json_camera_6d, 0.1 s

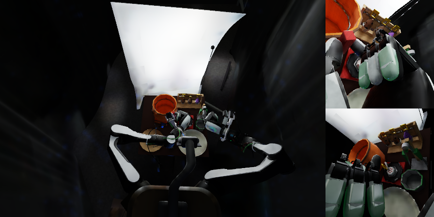R 308 19 1150, 19 -34 92, 98 1 -20, 94, tips 40 132 71, 42 10 78, 22 76 6, 35 73 -11, 48 73 -25. L 69 39 1249, -41 -22 88, 86 -43 29, 14, tips 32 -90 71, 31 -49 73, 20 -73 13, 36 -71 1, 49 -73 -16. Camera 1256, -2 -51 -86
{"right": {"position": [0.308, 0.019, 1.150], "rotation": [-0.059, -0.942, -0.330, 0.980, 0.009, -0.200], "gripper": 0.094, "thumb": [0.040, 0.132, 0.071], "index": [0.042, 0.010, 0.078], "middle": [0.022, 0.076, 0.006], "ring": [0.035, 0.073, -0.011], "little": [0.048, 0.073, -0.025]}, "left": {"position": [0.069, 0.039, 1.249], "rotation": [-0.312, -0.878, -0.363, 0.856, -0.425, 0.293], "gripper": 0.014, "thumb": [0.032, -0.090, 0.071], "index": [0.031, -0.049, 0.073], "middle": [0.020, -0.073, 0.013], "ring": [0.036, -0.071, 0.001], "little": [0.049, -0.073, -0.016]}}

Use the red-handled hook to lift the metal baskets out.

{"right": {"position": [0.308, 0.019, 1.150], "rotation": [-0.059, -0.942, -0.330, 0.980, 0.009, -0.200], "gripper": 0.094, "thumb": [0.040, 0.132, 0.071], "index": [0.042, 0.010, 0.078], "middle": [0.022, 0.076, 0.006], "ring": [0.035, 0.073, -0.011], "little": [0.048, 0.073, -0.025]}, "left": {"position": [0.066, 0.038, 1.254], "rotation": [-0.309, -0.878, -0.365, 0.855, -0.425, 0.297], "gripper": 0.000, "thumb": [0.032, -0.090, 0.070], "index": [0.031, -0.049, 0.073], "middle": [0.020, -0.073, 0.013], "ring": [0.036, -0.071, 0.001], "little": [0.049, -0.073, -0.016]}}
